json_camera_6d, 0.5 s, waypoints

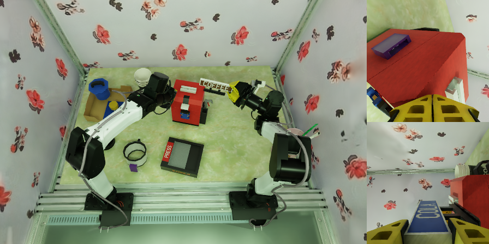R 198 -142 902, -78 -56 27, -5 48 87, 35. L -41 -125 949, 41 -25 88, 36 -84 -41, 0. Camera 985, -1 -49 -87
{"right": {"position": [0.198, -0.142, 0.902], "rotation": [0.619, -0.673, 0.406, -0.047, 0.484, 0.874], "gripper": 0.035}, "left": {"position": [-0.041, -0.125, 0.949], "rotation": [-0.838, -0.483, 0.252, 0.361, -0.839, -0.408], "gripper": 0.000}}

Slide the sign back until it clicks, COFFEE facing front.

{"right": {"position": [0.182, -0.138, 0.911], "rotation": [0.608, -0.684, 0.403, -0.040, 0.481, 0.876], "gripper": 0.024}, "left": {"position": [-0.046, -0.108, 0.965], "rotation": [-0.837, -0.485, 0.252, 0.393, -0.854, -0.341], "gripper": 0.000}}
